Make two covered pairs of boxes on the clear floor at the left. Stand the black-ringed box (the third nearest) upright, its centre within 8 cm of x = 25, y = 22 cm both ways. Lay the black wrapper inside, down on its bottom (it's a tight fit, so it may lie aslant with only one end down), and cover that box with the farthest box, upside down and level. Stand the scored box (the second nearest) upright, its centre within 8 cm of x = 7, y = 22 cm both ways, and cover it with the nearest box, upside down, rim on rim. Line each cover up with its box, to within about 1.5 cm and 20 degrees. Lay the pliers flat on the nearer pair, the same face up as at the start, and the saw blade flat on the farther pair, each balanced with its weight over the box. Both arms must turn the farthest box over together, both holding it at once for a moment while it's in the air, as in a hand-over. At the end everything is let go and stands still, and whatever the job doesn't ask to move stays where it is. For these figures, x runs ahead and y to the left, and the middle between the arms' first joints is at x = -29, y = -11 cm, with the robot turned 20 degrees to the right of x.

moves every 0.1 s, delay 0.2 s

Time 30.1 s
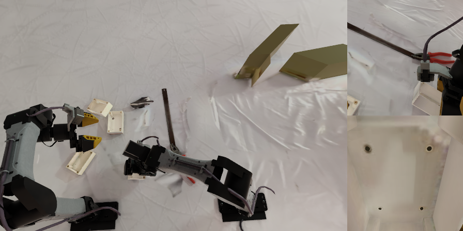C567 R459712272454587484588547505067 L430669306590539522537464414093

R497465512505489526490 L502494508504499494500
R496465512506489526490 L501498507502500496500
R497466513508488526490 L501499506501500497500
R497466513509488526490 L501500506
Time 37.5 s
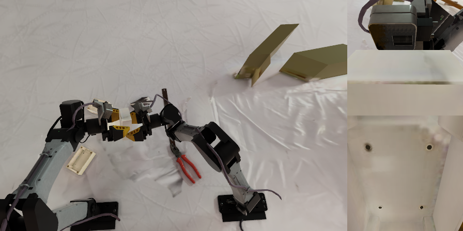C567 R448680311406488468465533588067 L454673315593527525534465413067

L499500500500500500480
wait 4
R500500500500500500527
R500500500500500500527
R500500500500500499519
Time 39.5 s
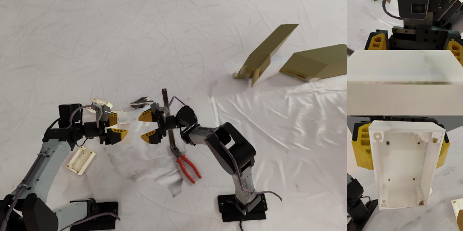C567 R465681311402492479478539590093 L450676311592532524536457417067

R531503497503518492500 L469500496504493516490
R525503498503515494500 L474500498505494514490
R526497500507515493500 L473501500505494517490
R531503498504517489500 L471506496500492519490
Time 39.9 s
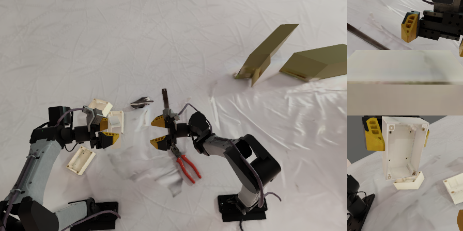C567 R476681307400501494495541591093 L442677308587541527545457421067

R525503499504513491500 L476504499500493515490
R525497500507513491500 L474505498499493517490
R528504499504514488500 L470508495496492519490
R534505496504514485500 L464510493495491522490
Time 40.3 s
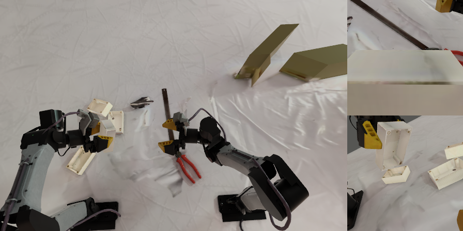C567 R485680305401511509513540591093 L434680305578554531556462426067

R533499498506513485500 L461510493494491524490
R532500499506512484500 L459512492493491524490
R532502498506511484500 L458513491492491525490
R532502499506509483500 L458513490491492525490
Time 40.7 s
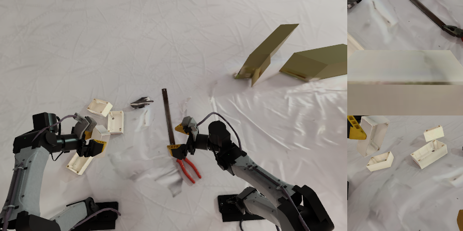C567 R496681302406526521530538587093 L426684301566569531566466434067

R532500499505508482500 L457512490490492525490
R533496500505507480500 L456512490489493525490
R532487502507506481500 L455513489488493525490
R533484503507504480500 L455514488487494525490
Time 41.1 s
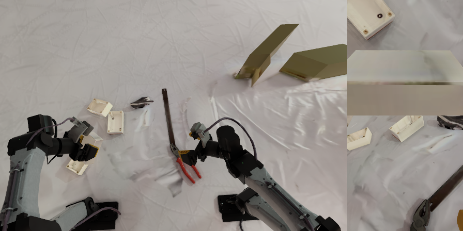C567 R510685297418549530549531582093 L414690295544586524579475444067

R534486502505502479500 L454516487485494525490
R535488502504500478500 L454520487484494525490
R535488502503499478500 L453523487484494525490
R522488505505498485500 L465517490488495518490
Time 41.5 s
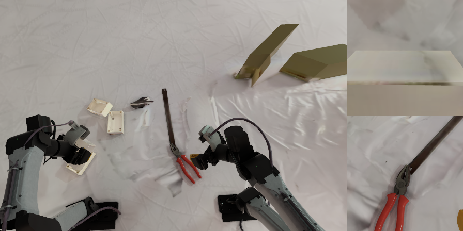C567 R523684293435568532560520578093 L402695290523596513585487449067

R522489505503496485500 L473524492491496514490
R525492501499495483500 L480530494493496510490
R520491503500496486500 L485528493493496507490
R517492505500495488500 L490518493494496504490
